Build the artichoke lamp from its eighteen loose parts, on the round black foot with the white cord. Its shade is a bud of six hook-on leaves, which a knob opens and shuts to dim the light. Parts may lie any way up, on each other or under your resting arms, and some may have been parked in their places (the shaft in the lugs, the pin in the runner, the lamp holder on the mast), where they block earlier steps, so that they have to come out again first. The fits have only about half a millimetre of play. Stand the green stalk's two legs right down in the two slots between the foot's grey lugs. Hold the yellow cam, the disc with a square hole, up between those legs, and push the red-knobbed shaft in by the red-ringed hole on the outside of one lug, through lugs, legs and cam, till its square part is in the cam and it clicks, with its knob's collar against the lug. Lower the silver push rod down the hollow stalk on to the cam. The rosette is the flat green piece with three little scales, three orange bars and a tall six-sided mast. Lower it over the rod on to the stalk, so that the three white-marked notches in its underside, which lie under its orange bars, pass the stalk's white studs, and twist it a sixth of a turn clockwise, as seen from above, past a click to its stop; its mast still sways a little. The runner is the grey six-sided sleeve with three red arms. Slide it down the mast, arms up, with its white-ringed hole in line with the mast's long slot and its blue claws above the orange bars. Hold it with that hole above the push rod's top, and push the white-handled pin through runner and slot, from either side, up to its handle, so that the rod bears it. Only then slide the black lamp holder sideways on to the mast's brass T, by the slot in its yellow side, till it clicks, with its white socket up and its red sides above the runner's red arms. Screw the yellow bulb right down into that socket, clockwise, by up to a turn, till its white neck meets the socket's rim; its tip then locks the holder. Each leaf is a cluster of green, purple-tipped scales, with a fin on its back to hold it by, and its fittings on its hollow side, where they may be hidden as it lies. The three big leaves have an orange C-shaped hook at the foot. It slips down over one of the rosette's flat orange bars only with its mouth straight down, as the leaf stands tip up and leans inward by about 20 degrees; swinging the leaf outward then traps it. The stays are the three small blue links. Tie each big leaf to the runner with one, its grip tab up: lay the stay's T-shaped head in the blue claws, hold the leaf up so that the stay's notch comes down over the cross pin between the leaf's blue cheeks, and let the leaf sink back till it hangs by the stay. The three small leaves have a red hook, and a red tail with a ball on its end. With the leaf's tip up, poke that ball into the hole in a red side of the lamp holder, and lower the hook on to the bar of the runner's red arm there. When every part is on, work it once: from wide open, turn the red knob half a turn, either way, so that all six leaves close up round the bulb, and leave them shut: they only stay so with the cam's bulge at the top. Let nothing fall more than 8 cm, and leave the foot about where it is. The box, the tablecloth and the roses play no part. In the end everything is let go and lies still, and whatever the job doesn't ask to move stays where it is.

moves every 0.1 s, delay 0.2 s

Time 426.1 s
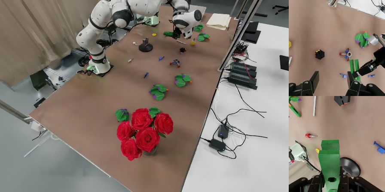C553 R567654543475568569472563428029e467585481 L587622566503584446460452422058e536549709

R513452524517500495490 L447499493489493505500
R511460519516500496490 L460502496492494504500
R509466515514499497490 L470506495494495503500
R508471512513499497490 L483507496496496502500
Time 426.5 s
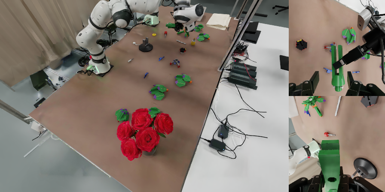C553 R570642550479561576475572435029e467585481 L571623561501579438466442426058e532548710

R507474511512499497490 L492508495497497501500
R506479508510500498490 L498505496498497501500
R505485505509500499490 L499503497498497501500
R505488503508500500490 L499501497498498501500
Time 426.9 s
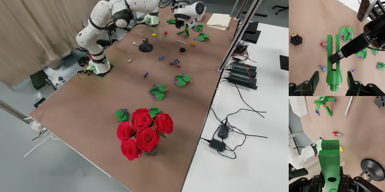C553 R571637552480558579477576439029e467584481 L569625560502578437467441426058e532548710

R505489503507500500490 L498500498
R504490503507500500490 L498499499
R504490504507500500490 L498499499
R504490504507500500490 L498499499
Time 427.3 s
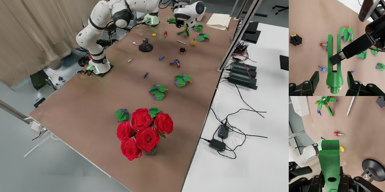C553 R571637552481558579477576439029e467584480 L569625559502577437468441426058e532549709

R504490504507500500490 L498499499
R504490504507500500490 L498499499
R504490504507500500490 L497499499
R504492502506499500490 L497500500
R503495501505499500490
R502498501503499500490
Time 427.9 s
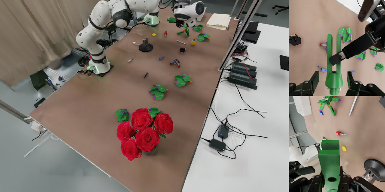C553 R572635553481555581477578442029e467585480 L568625559502577436469440427058e532549709

R502500501
hold
hold
hold
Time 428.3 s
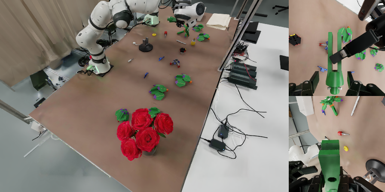C553 R572634553481554582478579443029e467585480 L568625559502577436469439427058e532549709

hold
hold
hold
hold
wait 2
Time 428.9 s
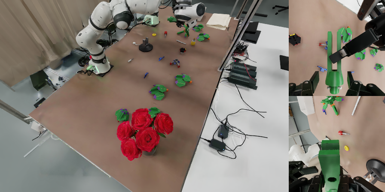C553 R572634553480553583478580444029e468586480 L568625559502577436469439427058e532549709

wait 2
L501506495
L502512489
L503518484
L503521481
